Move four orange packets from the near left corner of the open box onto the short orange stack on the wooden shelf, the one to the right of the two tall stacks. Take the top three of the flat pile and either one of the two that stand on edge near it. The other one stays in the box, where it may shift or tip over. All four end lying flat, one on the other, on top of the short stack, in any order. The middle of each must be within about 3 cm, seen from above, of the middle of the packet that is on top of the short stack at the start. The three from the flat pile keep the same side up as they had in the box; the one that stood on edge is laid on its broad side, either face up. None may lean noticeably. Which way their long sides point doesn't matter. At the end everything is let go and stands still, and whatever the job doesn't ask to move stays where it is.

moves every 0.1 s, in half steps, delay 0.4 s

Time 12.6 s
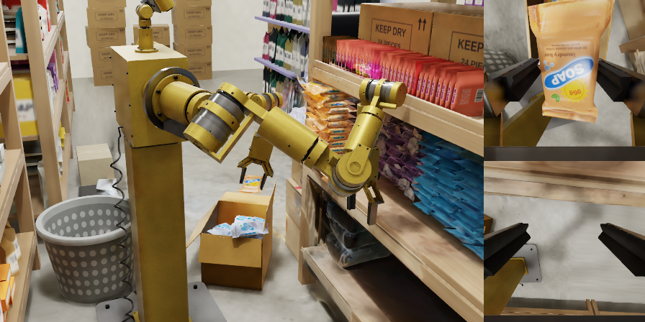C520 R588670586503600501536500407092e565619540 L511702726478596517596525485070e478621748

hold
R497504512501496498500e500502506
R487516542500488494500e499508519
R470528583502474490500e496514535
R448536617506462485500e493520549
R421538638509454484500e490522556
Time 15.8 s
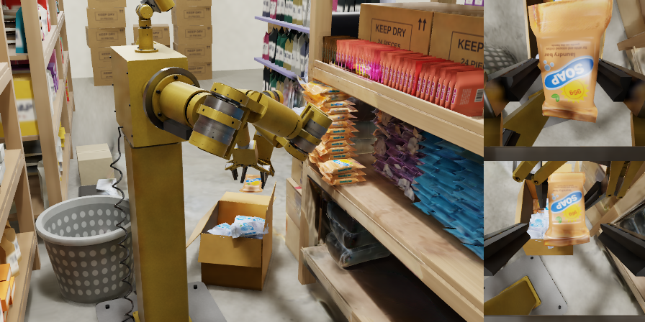C520 R510688708511581557598500482092e544619604 L511700725478596517596524486070e479618747

R507556542e473526508
R507568542e468532509
R498540516e481518505
R495510502
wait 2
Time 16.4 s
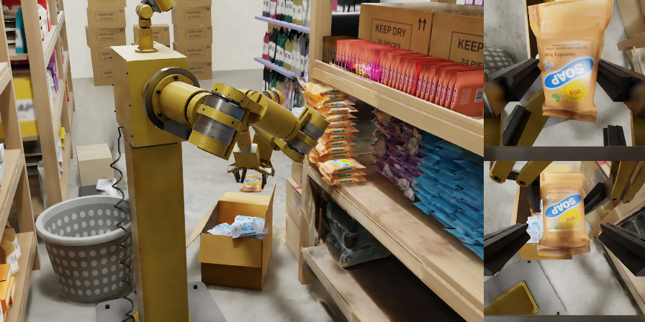C520 R512694713512581557598499481092e542620605 L511700725478596517596524486070e479618747

hold
R500502500500498500460
R500500500500498500460
R501500498500500500460
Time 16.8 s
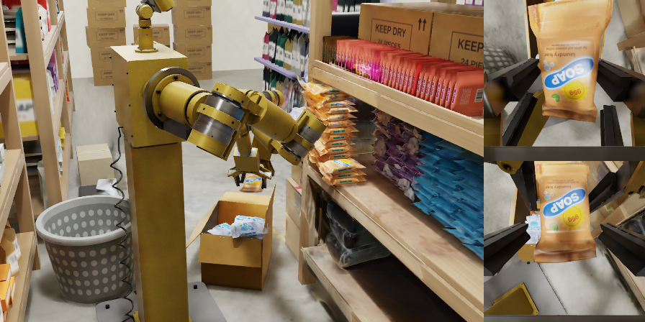C520 R512698715512582557598499481092e540622605 L511700725478596517596524486070e479618747

R500500500500500500460
R500502500500500500460
R499500502500500500460
hold
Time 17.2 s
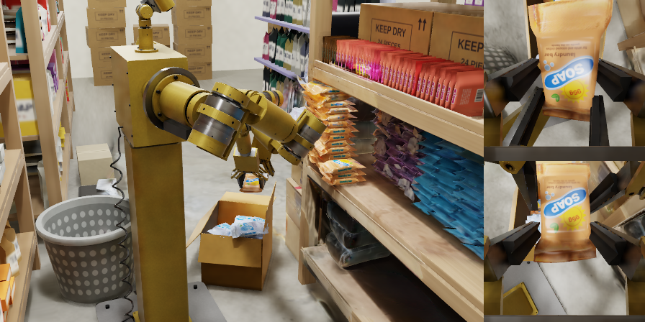C520 R512698715511581557598499482068e540622605 L511700725478596517596524485070e479618747

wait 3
L498500499500500500518
L500500500500500500518
L501500498500500500517
L500500500499502502506
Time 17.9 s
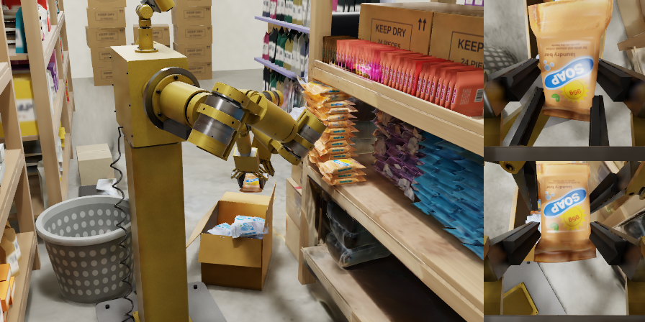C520 R512698715511581557598499482068e540622605 L511700725478596517596524485070e479618747

hold
hold
hold
L510456491
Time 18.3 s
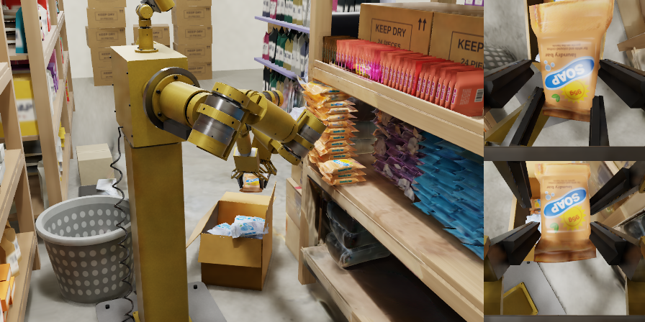C520 R512698715511581557598499482068e540622605 L511701725478596517596525486086e479618747

L519412484
L507404516499516497477
L485416552499532497477
L474428569499536497483e509494593
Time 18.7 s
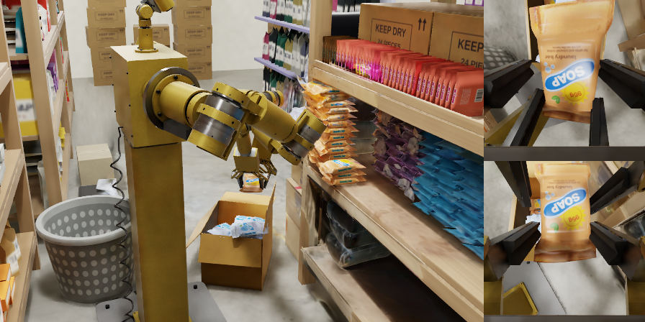C520 R512698715511581557598499482067e540622605 L511699725477596517596525486086e479617747

L473430571498536499500e509482593
L489458552501522498500
L501488518
hold
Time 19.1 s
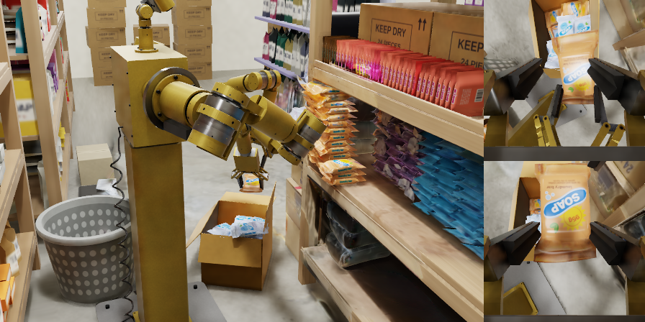C520 R512698715511581557598499482067e540622605 L510681730481596520593525471063e482611752

hold
hold
R524476473
R550450447497500501490
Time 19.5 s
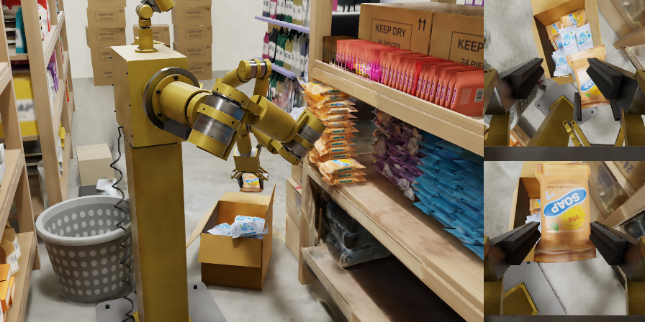C520 R512698715511581557598499482067e540622605 L508674738484596522588524460062e483610762

R571440438
R571436438498500499490
R567438437
R567436437
R562436433498502499490
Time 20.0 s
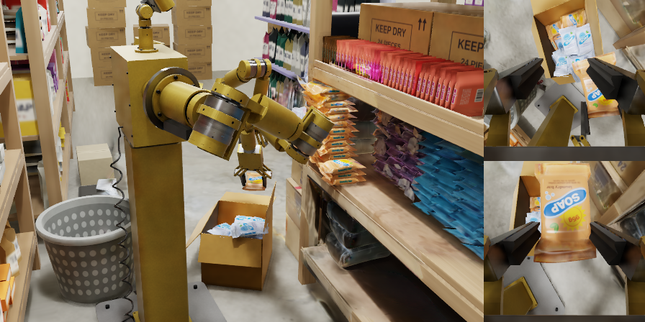C520 R516692708510582556598500482067e546619600 L508674738484596522588524460062e483610762

R560436432
R558434433499500497490
R557434430
R553432429498502499490
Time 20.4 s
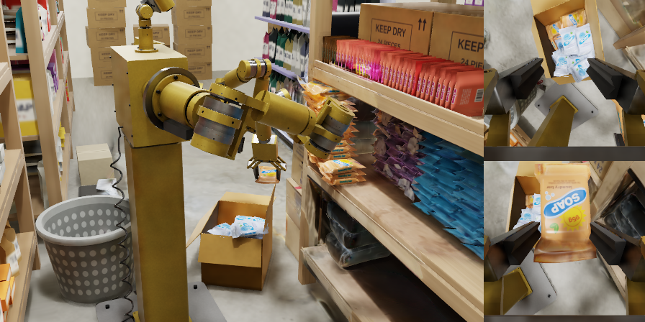C520 R528680694509583555599501483067e559611589 L508674738484596522588524460062e483610762

R552434426
R549432427498502499490
R548434425
R546432426498502499490e515436417
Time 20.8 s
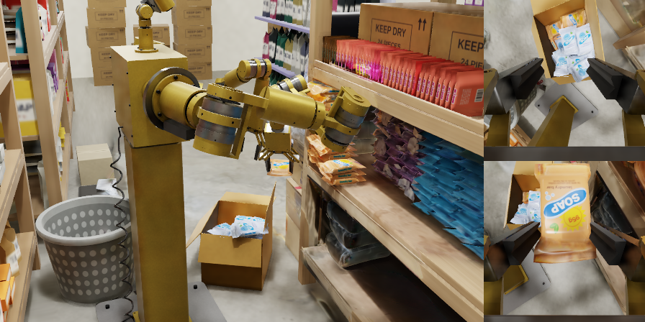C520 R538667680509584553599500483067e567601576 L508674738484596522588524460062e483610762

R542432424e509434415
R540430424
R536430422499502497490
R533430420
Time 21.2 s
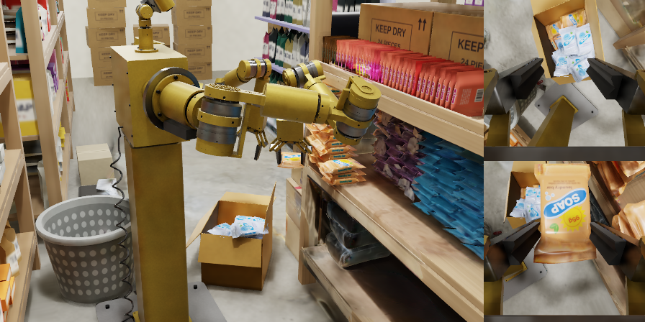C520 R546654664508586551599501483067e571591561 L508674738484596522588524460062e483610762

R530430422498502499490
R522458453
R512484487e494486478
Re497492490
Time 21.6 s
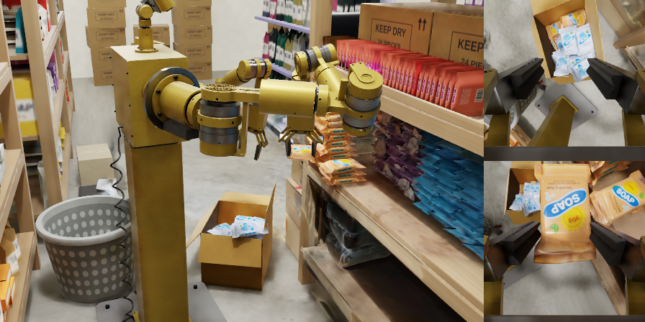C520 R552640648508586550599500483067e572581546 L508674738484596522588524460062e483610762

hold
hold
hold
hold
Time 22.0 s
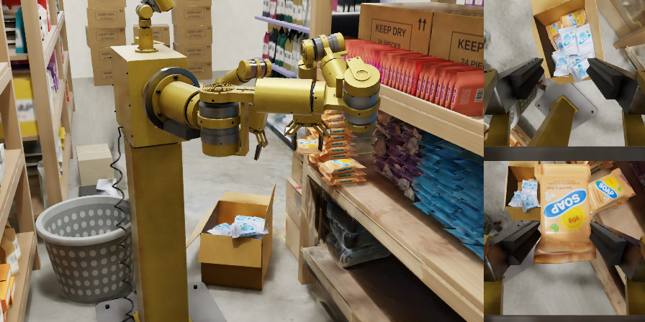C520 R555634639509587548599499483067e571576537 L508674738484596522588524460062e483610762

R508506506500504500490e501502503
R530516521500516500490e504508521
R553530539500530500490e508514544
R569544554500540500490e510518565
R576552562503546499490e507524577
R577554566503548497490e504528584
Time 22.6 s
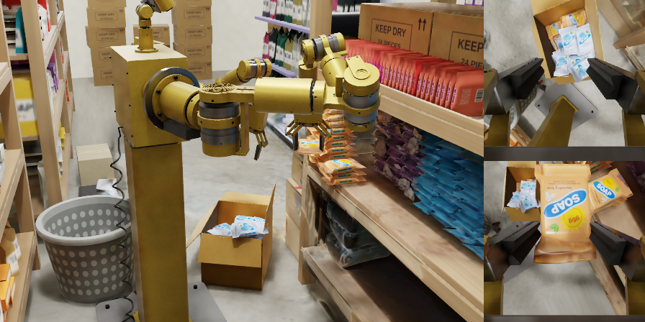C520 R557634640511587548598499479067e571576538 L508674738484596522588524460062e483610762

R570552561506546496490e500528584
R555544555507540494490e496526574
R541534543507530494490e493522558
R520520530503516497490e496514537
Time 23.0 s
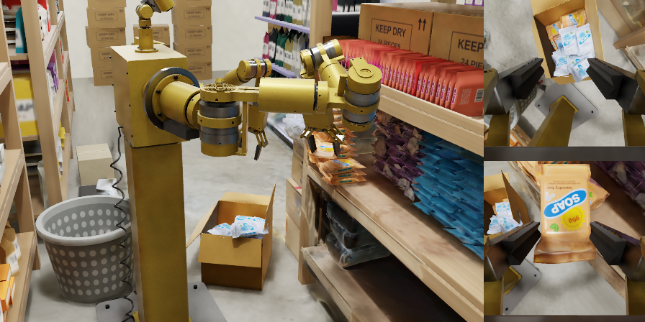C520 R574642652528585544586499449067e572580550 L508674738484596522588524460062e483610762

R506510511e498506514
hold
hold
hold
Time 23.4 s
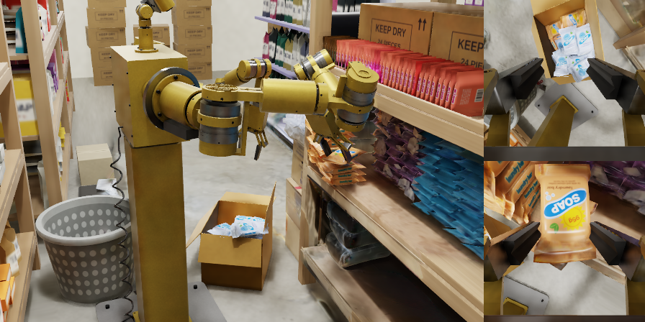C520 R585649662542582539569499428067e572584564 L508674738484596522588524460062e483610762

hold
R500502500501500498504
R500504500
R498506499
R500506500
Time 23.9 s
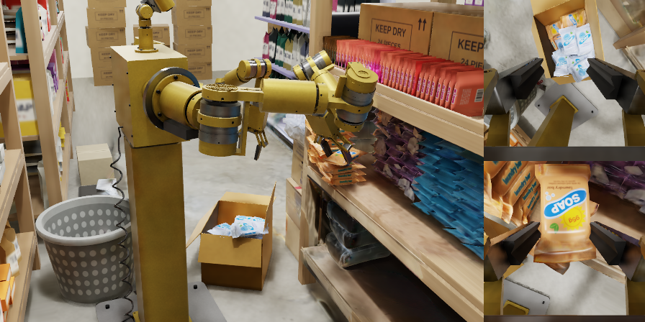C520 R586650663543582539568499427067e572585565 L508674738484596522588524460062e483610762

R500504500
R500504500
R500504500
R500506500
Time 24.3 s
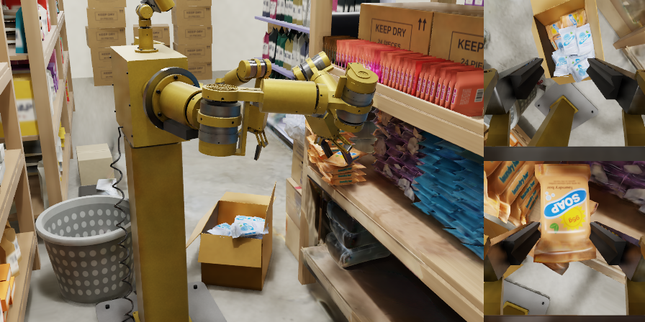C520 R586651662543582538568499426067e572585565 L508674738484596522588524460062e483610762

R500506500
R500506500
R500506500
R500504500
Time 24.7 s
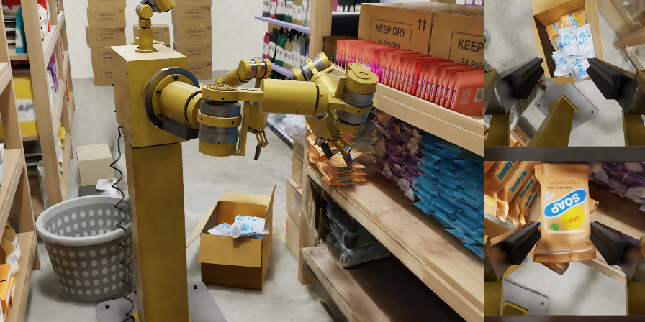C520 R586652662543582538568499426067e572586565 L508674738484596522588524460062e483610762

R500504500
R500504500
R500506500
R500506500
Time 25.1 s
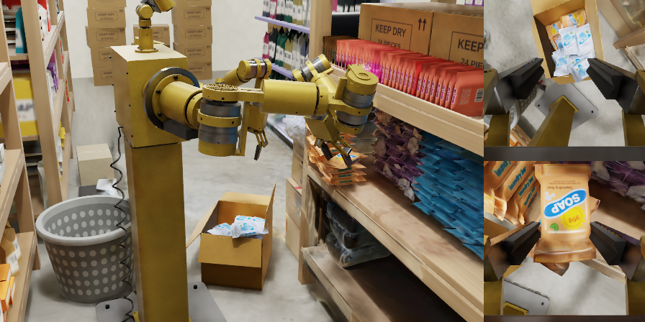C520 R586653662543582538568499426067e572586565 L508674738484596522588524460062e483610762

R500500500
R500500500
hold
hold
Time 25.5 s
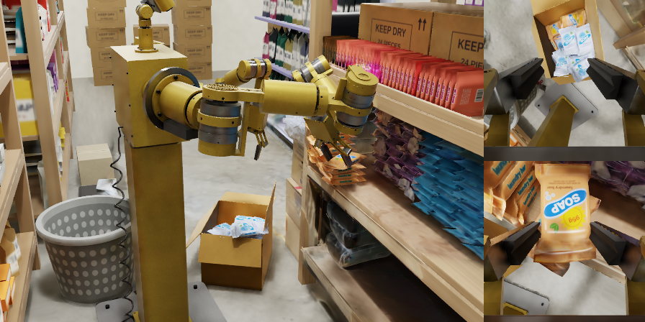C520 R586654662543582538568499426067e571587565 L508674738484596522588524460062e483610762

R500500500500500500517
R500500500500500500517
R500500500500500500514
hold
hold
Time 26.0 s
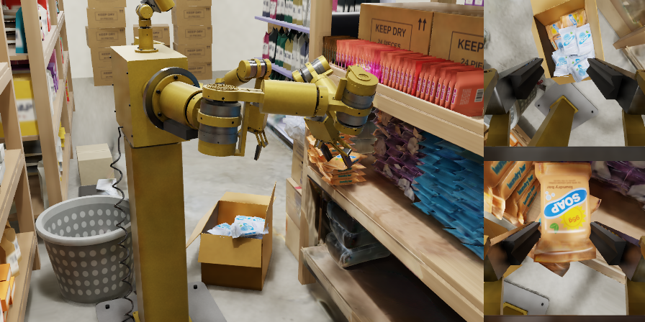C520 R586654662543582538568499426068e571587565 L508674738484596522588524460062e483610762

hold
hold
R482462482
R461424464
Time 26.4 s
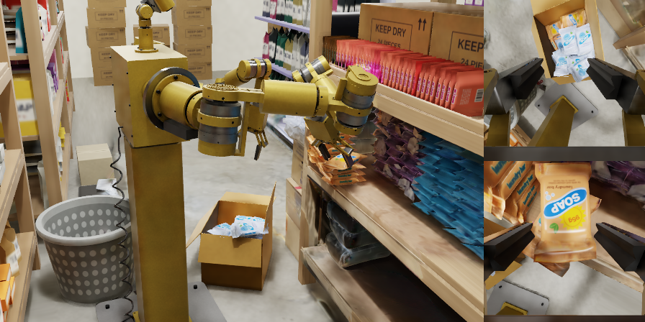C520 R586654662543582538568499426083e571586565 L508674738484596522588524460062e483610762

R440414482492500508508
R423424503484502517508
R411426517483502521507
R409426517483500521500
R407426516482500523500
R407426516482502523500
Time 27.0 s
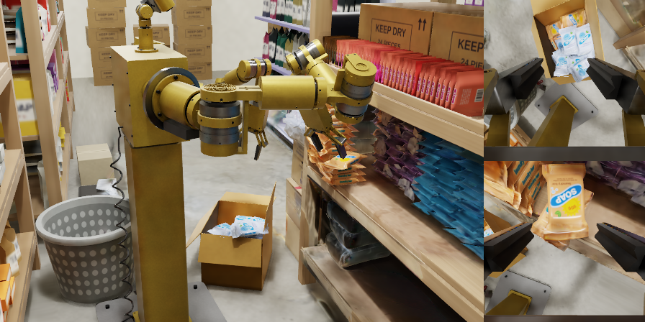C520 R576643657539586533567499426086e571578569 L508674738484596522588524460062e483610762

R445456512491500511500
R481484509
hold
hold
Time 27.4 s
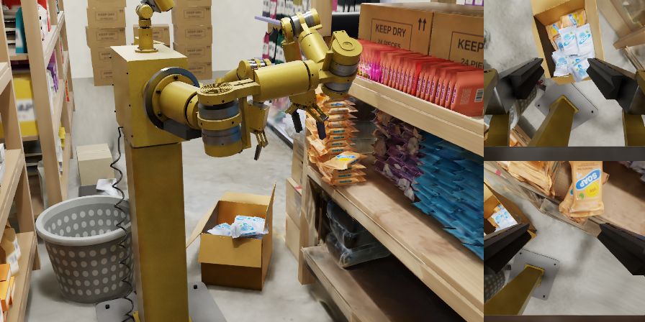C520 R558628658524595520565499424090e564567585 L508674738484596522588524460062e483610762

hold
L501506503e498504506
L506522507496502498500e494514515
L512544518494508498500e489528528
L516568530493512497500e480542539
L516586541493516497500e471552551
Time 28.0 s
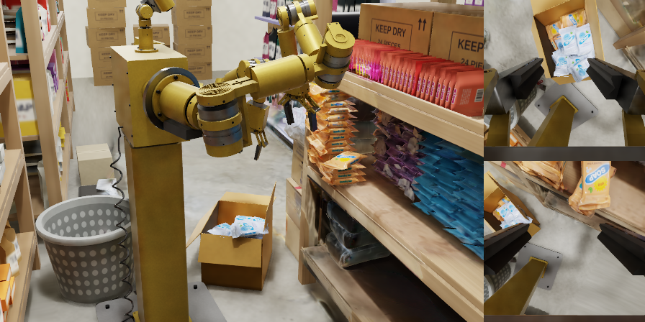C520 R553624660521596518565500424090e561563590 L508674738484596522588524460062e483610762

L513602553493520497500e462558560
L509614567495524496500e451564566
L500622578498530495500e438568572
L491626585500534496500e428566576
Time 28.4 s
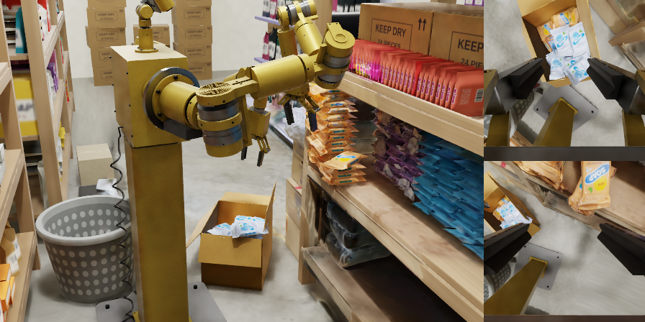C520 R553624660521596518565500424090e561563590 L512684741489598518585519451062e480616768

L479626593502538496500e418562579
L464620598504544495500e409554579
L451614597508548497500e400546580
L440604594509550499500e400536574
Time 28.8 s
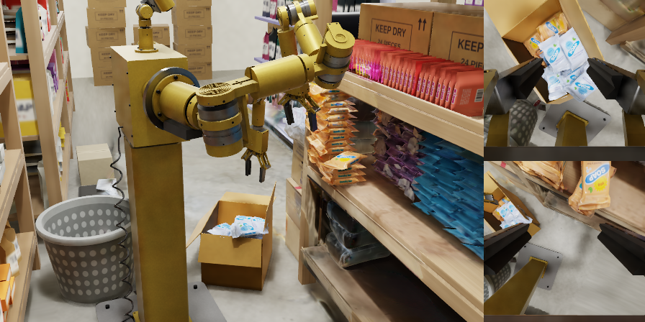C520 R553624660521596518565500424090e561563590 L515707754497599516573513433062e469629782

L433592585508552501500e400524569
L423582576509552504500e402514564
L421568565509550504500e410504556
L424554553507546503500e417498550
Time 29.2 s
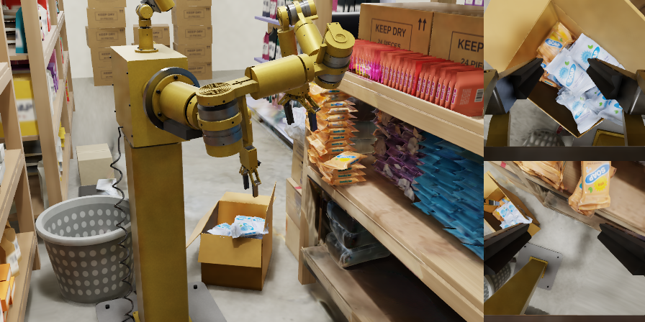C520 R553624660521596518565500424090e561563590 L511730771508598518546512412062e452639797

L429544542507540505500e429492542
L438534531505534504500e443490533
L452522521503526503500e458490524
L468514515503514503500e475494513
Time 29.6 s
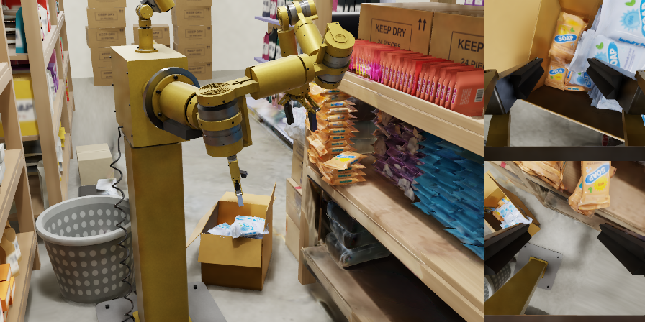C520 R553624660521596518565500424090e561563590 L499745784515597519508518402062e433642809

L486506507e491498505
L495500502
L500500500
hold
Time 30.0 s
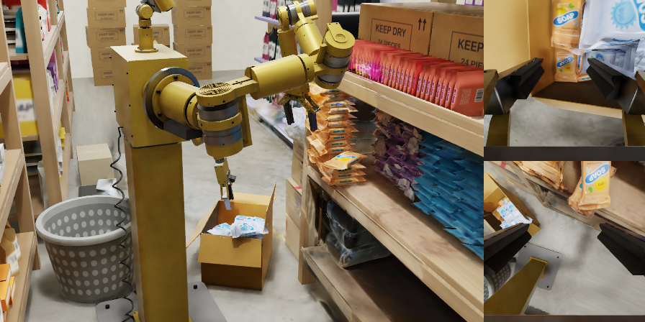C520 R553624660521596518565500424090e561563590 L489751790518597518486521403062e423640815

hold
L498508499e501502498
L501528498e504508491
L503556499499498502500e508516482
